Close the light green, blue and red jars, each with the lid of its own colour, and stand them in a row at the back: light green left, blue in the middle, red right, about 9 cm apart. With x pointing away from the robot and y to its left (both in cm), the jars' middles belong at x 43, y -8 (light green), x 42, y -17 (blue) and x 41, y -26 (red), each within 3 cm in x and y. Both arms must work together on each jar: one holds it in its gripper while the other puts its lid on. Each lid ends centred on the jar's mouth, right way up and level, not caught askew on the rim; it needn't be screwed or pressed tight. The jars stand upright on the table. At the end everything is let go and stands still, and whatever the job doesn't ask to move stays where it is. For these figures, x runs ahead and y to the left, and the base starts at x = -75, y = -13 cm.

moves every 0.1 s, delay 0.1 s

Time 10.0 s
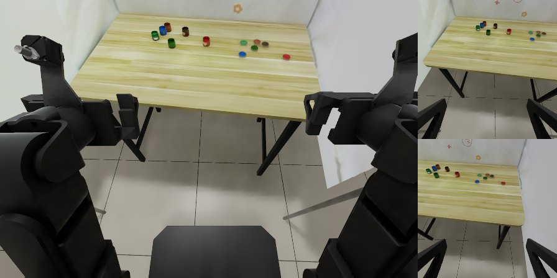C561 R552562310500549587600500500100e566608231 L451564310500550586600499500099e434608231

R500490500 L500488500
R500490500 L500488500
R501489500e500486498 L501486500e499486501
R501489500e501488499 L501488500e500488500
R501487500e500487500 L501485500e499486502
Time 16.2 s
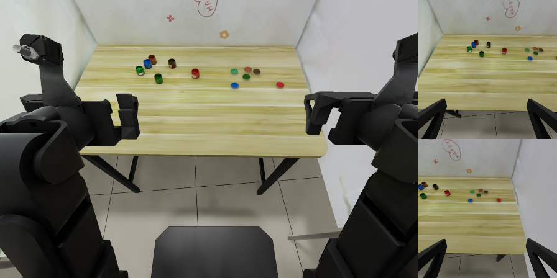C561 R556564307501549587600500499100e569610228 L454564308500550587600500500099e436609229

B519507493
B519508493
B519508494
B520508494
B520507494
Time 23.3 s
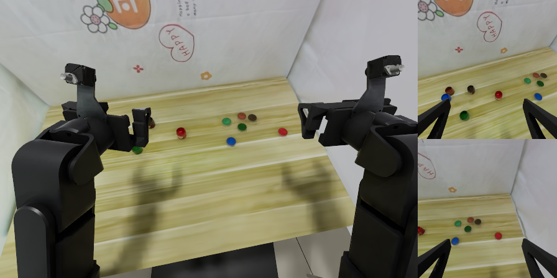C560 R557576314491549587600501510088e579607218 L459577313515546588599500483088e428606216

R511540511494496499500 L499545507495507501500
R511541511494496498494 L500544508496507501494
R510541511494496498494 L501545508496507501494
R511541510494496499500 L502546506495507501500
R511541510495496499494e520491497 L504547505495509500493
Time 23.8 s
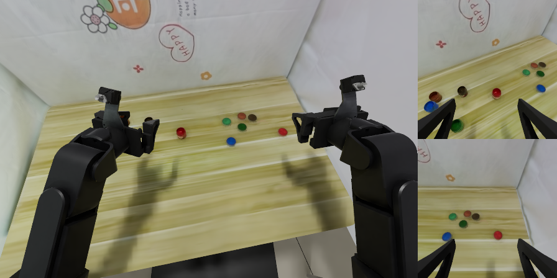C560 R560594322483553583598500520077e587604215 L460596320527546584595501469076e420602212

R512542509494496499494 L507547505495510500493
R509542508493495499500 L504547505495508501500
R507541509494495499494 L506544507496508500494
R506540511495494499494 L507541509497509500494
R508539511495495499500 L505539510498509501500
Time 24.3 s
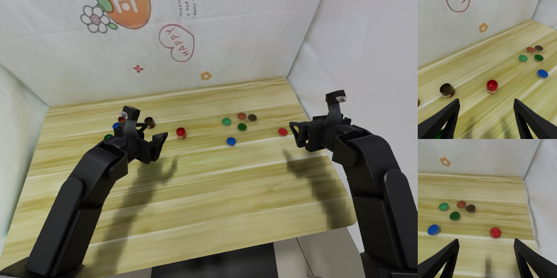C560 R565611326478558578596500527065e594602216 L464615324541548578588501453063e415600215

R508536514496495498494 L504541510497509501494
R507534516497494499494 L504543509497509501494
R507534515496495499500 L504541509497508501500
R508535514496496499495 L505538510497506502500
R505531513497496499494 L507532510497504501500
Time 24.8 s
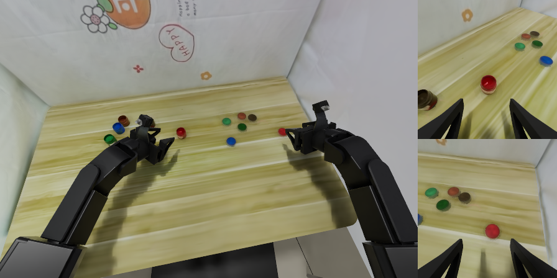C560 R568626332472561575594500535058e599600221 L466629329551548571581500442056e412599223

R506528511496497498500 L508526509498503500500
R505520509497497498500 L508520506
R502515509 L511517505
R500512509 L514513505
R498510509 L514509505
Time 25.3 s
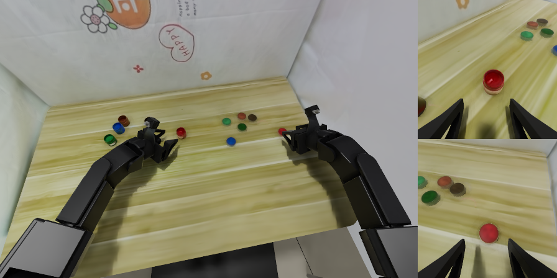C560 R569637337470563571592500539053e600599227 L468639334552550569579501439056e413600230

R497507508 L512508503
R497506507 L510508502
R495506506 L510508502
R494507506 L511507503
R493506507 L512506503
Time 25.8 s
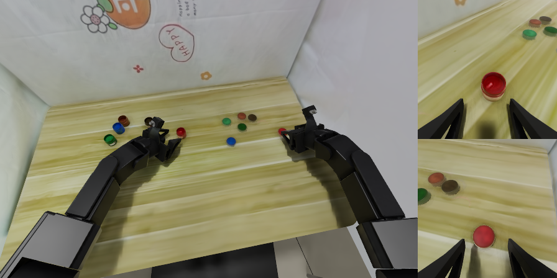C560 R570640339470564571592500539053e600599229 L469642336553550569579501439056e415601233

R493504505 L510504501
R494501503 L508503499
R494500502 L507502499
R494499502 L507501498
R494499502 L507501499
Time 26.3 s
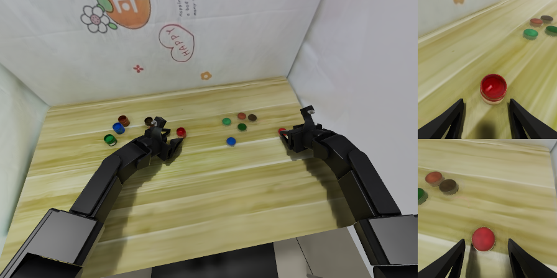C560 R569641340470564571592500539053e600599231 L470643337553550569579500439056e416601234

R494499502 L508501498
R495499502 L506500499
R498499502 L504500499
hold
hold
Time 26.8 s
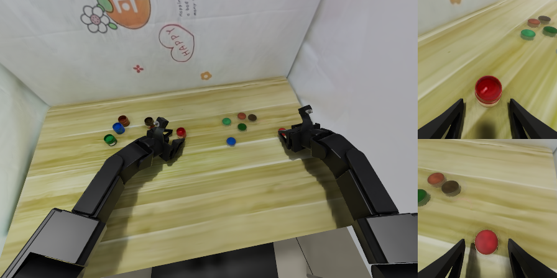C560 R568641341470564571592500539053e599599231 L472643336553550568579500439056e417601234

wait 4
R499501501 L501500502
R499503502 L503502504
R499506502 L506505506
R499509503 L507506508
R499510503 L504504505
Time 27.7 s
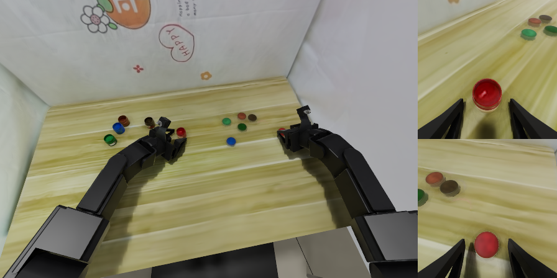C560 R568643342470563571592499540053e599600233 L474645338554550568579500438056e418602236

R499510503 L500501502
R499505501
R500502500 L498500499
R500500500500500500471 L498500500500500500466
R501500500500500500471 L498500499499500500466
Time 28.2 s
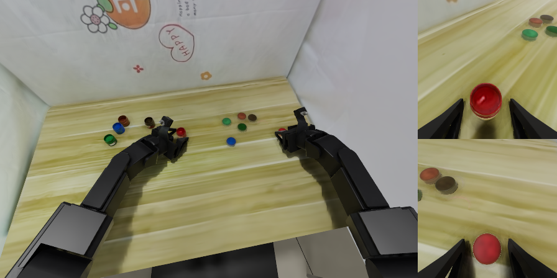C560 R567646343470564571592500540040e598600234 L475646339554549568579500438043e420602237

R501499500500500500484 L498500499499500501480
R500499500500500500490 L499498500500500500490
R500499500500500500490 L499498500500500500490
R501499499500500500490 L499499500500500500490
R500488499 L500490500
R500477500 L500482500
R485467501502493501490 L499471501
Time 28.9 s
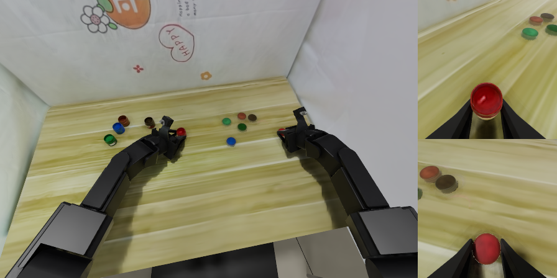C560 R566644342469566569591500541034e598600235 L476644339554551567578499438033e419602238

R471463502505487502490 L497462502502501499490
R468468505505485502490 L493469504502505499490
R467474506505484501490 L492481504502509500490
R476482505504488500490 L490491507501508501490
R476485503503488501490 L491493510501508501490
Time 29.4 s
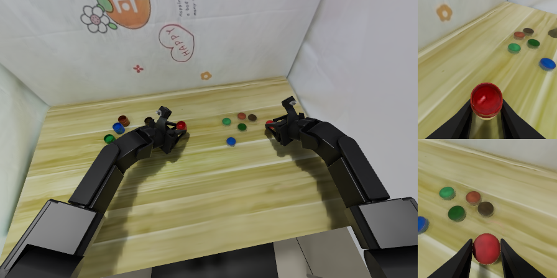C560 R550633343452561563579500561034e598599240 L475633339561550561571499430033e415599240

R472485502502486502490 L496497506500510501490
R475486504502488501490 L495499504500509501490
R477487505502489502490 L493499506500508501490
R471489501501486503490 L494500505499510501490
R474490502501488502490 L494500506499509500490
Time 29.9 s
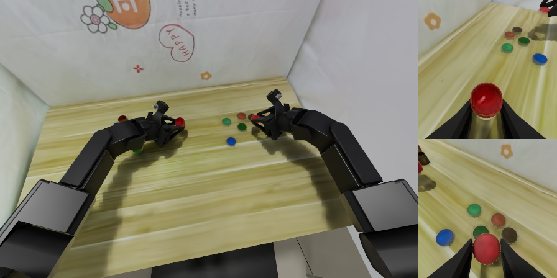C560 R537627343437557553564499577034e598597248 L476633340571550550558500419033e411595248

R472488504502489502490 L492499508500508500490
R466488502501487503490 L493501506500509501490
R469490502500488503490 L493502505499508502490
R470487504501488504490 L492501506499509502490
R469488503501486503490 L493501506500510501490
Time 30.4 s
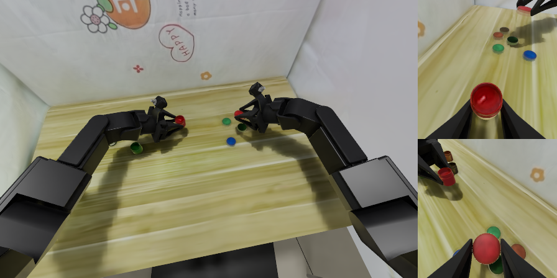C560 R521622344424553537543498590034e594593261 L476632342580548535541499409033e408588260

R471490503500488503490 L492502508500508502490
R470488504500488503490 L492501507499508502490
R468489502500487503490 L493502504499510502490
R471490503500489503490 L492501506500508502490
R470489503500488503490 L493500507500508501490
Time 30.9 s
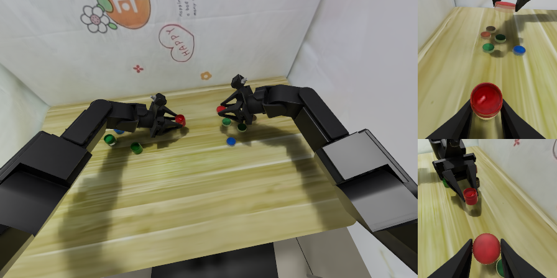C560 R505616345414548519521499598034e587588275 L475632344585548521524501403033e408581271

R470492502499487502490 L494501505499510501490
R473492504499489501490 L495501505499508502490
R475495504500492501490 L498498507500507502490
R480502502499494501490 L502499503499508501490
R482505499498496500490 L504499503499508501490
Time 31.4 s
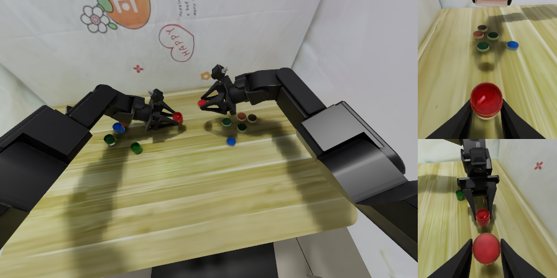C560 R493612346411545504503498600034e579583286 L473632345587549509510501400033e410574281

R484503500499497500490 L505497504500506500490
R491500500 L503498502500503500490
R494501501 L504499500
R494503501 L506498500499501501490
R492504499 L509495500e503496505
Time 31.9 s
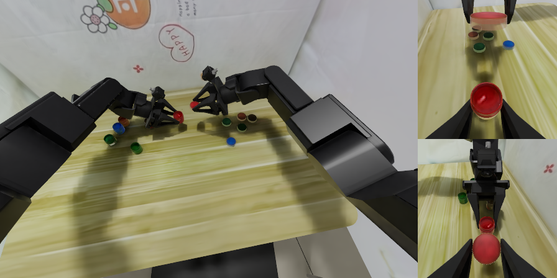C560 R487614346411545500499499600034e574581289 L474632345586551502502500400033e412569287

R491502499 L511493502
R493502500 L507494502501502500490
R494503501 L507493501
R495502501 L507494501
R497499501 L507494501
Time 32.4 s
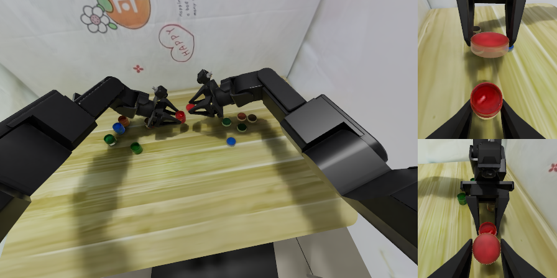C560 R484616345411545500499499600034e572581290 L476631346586551502502499400033e412569287

L506494501
L506494502
L506494502
L506494502
L505495502
L503495502
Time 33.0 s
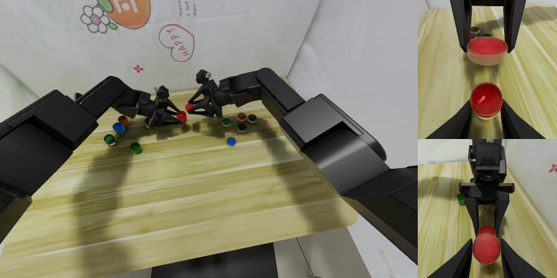C560 R483616345411545500499499600034e571580290 L477631345586551501501500400033e413569288

L501496502
L501496501
L500498501
L500498500
hold
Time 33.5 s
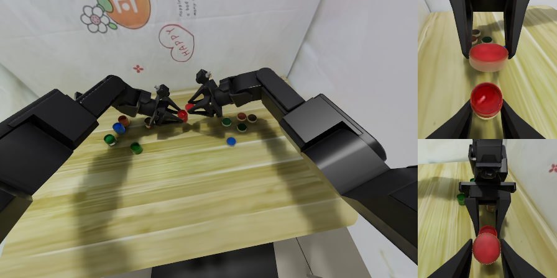C560 R483616345411545500499499600034e571580291 L478630346587550501501500400033e413569288

hold
R494505500
R488511501
R490510498
R493510497
R497511499
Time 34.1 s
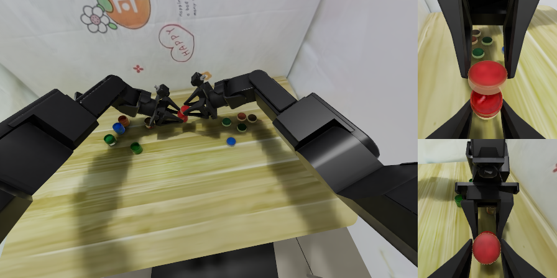C560 R479619346410544500499499600034e568580292 L478630346587550501501500400033e413569288

R498511499
R496508496
R496506496
R497506495
R496506494
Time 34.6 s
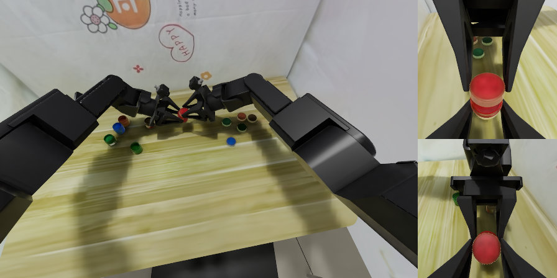C560 R478622346410544500500499600034e566579292 L478630346587550501501500400033e413569288

R494506494
R495505494
R495504496
R494503497
R495503497
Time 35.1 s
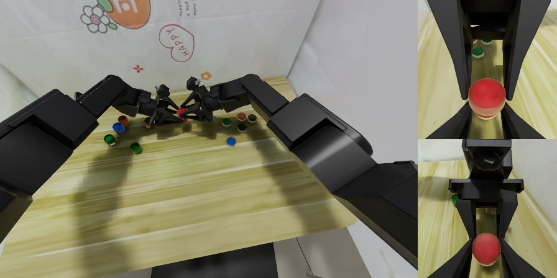C560 R476623346411545501501499600034e565579292 L477630346586550501501500400033e413569288

R495500497
R496500497
R496500496
R496500496
R496499497
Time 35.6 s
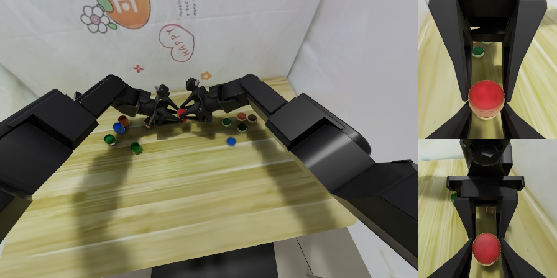C560 R476623346411545501500499600034e565579293 L477630346586550501501500400033e413569288

R497499497
R497499497
R498499498 L502499501
R498500498 L501499500
R499500498 L502499500
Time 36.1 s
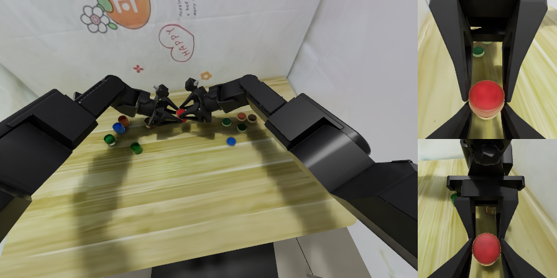C560 R475623346411545501500499600034e564579293 L477630346586550501502500400033e413569288

R499499498 L502499500
R499499498 L502499500
L502499500
L502499500
L502499500
L502499500
L502499500
L502498500
R500500500500499494490 L502498500
R500501500500499487490 L502499500
R500499503500501486490 L501497501
R502498504500501487490 L500496502
R502497504500501494521 L500496501
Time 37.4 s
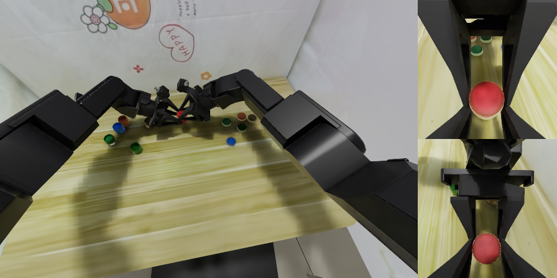C560 R475625345423564499498499600034e562579293 L477631345586551501501499400033e413569288

R502497504500502500520 L500496501
R503499504500502501515 L500497501
R505499505 L499497500
R505499505 L499497499
R505500505 L500498499
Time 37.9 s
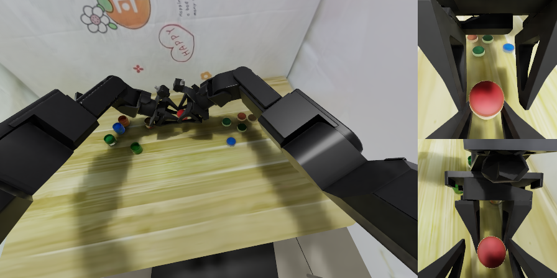C560 R475624344424565498496499600053e561579293 L477631346586551502502500400033e413569288

R505500506 L500498499
R509491506500503500500 L500498500
R513482505
R522473505500503502500
R531473505 L496502500
R534487504501506500500 L501503506500495502490
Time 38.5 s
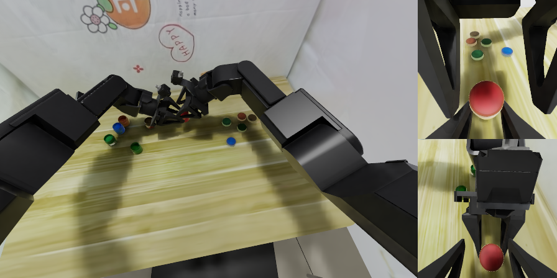C560 R477615344423564497496500600054e563581291 L479629346587549501501500400033e414570287

R528498500501508499500 L507502511500490502490e502509493
R521501490499510500500 L519501516500485500490
R523500488499512501500 L525510511498484501490
R529499491501512501500e526519469 L530510511497482499490
R533501494501512500500e527515472 L530507513498482500490
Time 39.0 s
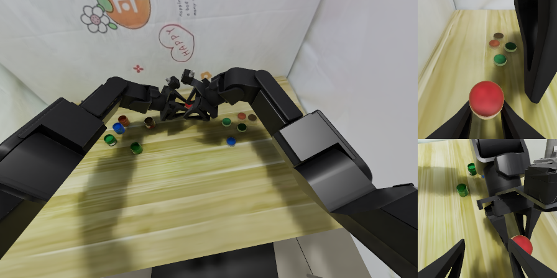C560 R484613340423563508511500599054e569590281 L487630356581553524527501404033e418577284

R536504497501511498500 L528504515499482500490
R534505498500512500500 L529503514499482499490
R538508501500513500500 L529505513499482499490
R542510503500513499500 L530506513498483499490
R543512505500513498500 L529506513498483500490
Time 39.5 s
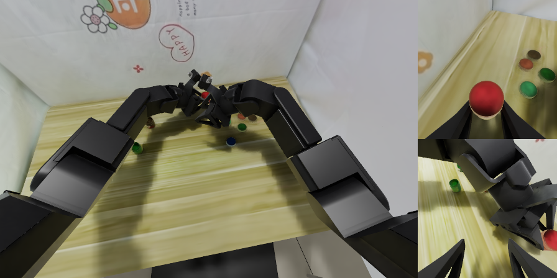C560 R495615338425563522528500596054e577596269 L500630368568554550559501419033e431587279

R542512505500512498500 L528506515498482501490
R542511504500512498500 L528508513498482501490
R543512504500513497500 L528510513497483501490
R543512503500513498500 L526518511496484501490
R542512502500512498500 L521525512496484501490
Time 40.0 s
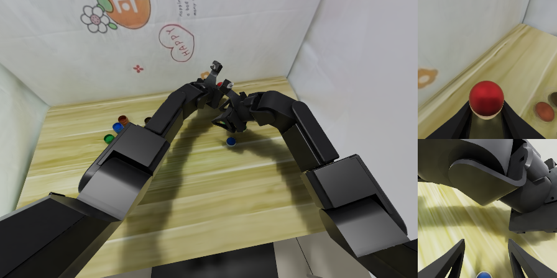C560 R506619339429562534543500590054e582599261 L512630377550554567580501440033e447591280

R533509502500508497500 L511519507496491501490
R530507502500507498500 L502520502497497502490
R530505504500508498500 L493523502
R533508502499509497500 L491530499498499503490
R529508501500507497500 L496524496498500502490
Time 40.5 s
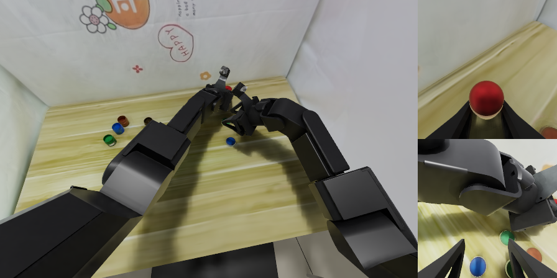C560 R516622340434562542554501584054e586600254 L516640380542556572586499450033e457589283

R526506501500506498500 L499516497498500502490
R526506502500506498500 L500510498e500493507
R526506502500506497500 L500507499e499493507
R525506501499505497500 L498508498500502504490
R524505501499505497500 L493510498499501504490
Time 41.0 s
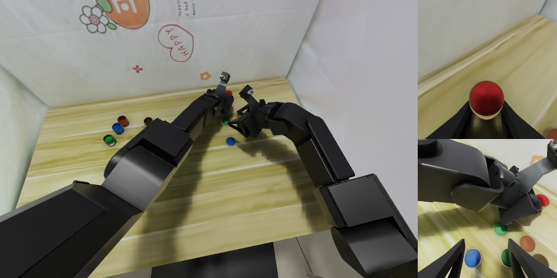C560 R520624340436562546558501581054e587601251 L518642380543556571587497450033e458588285

R525505502500505498500 L494511498499501503490
R524505501500505498500 L495509499
R522506500499504497500 L494508499500500503490
R519504500500503497500 L496506498500501503490
R517503501500503497500 L498505497499501503490
